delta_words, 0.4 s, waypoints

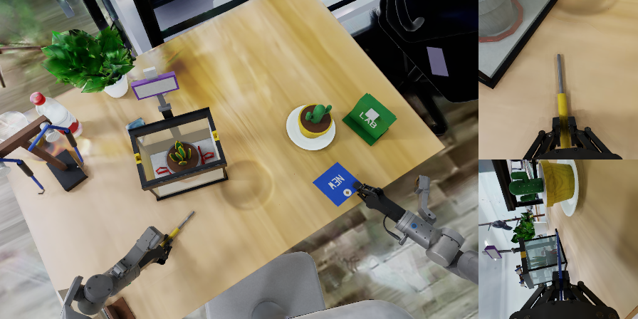R 320 935 232, -73 20 66, 12 98 -17, 3. L -202 1010 93, 46 71 54, 76 0 -65, 11. Camera 1025, 0 95 31, 100 0 0

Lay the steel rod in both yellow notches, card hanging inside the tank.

R left 41 up 23 away 21 ccw 1 close 3 L right 2 up 36 away 3 tipaway 0 close 11
